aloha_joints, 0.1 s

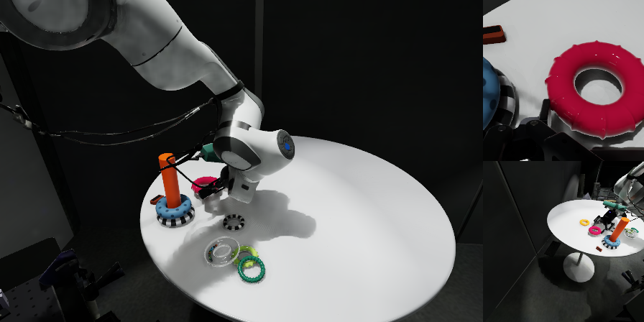R joints -4 45 -3 -99 55 114 42, 601 96 22, -10 74 -67, 99 10 -5, 85. Camera 192 -493 508, 60 65 -47, 73 -68 -1
[-0.076, 0.782, -0.048, -1.736, 0.967, 1.991, 0.734, 0.97]

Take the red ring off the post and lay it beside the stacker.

[-0.100, 0.854, -0.024, -1.677, 1.015, 2.003, 0.682, 0.52]
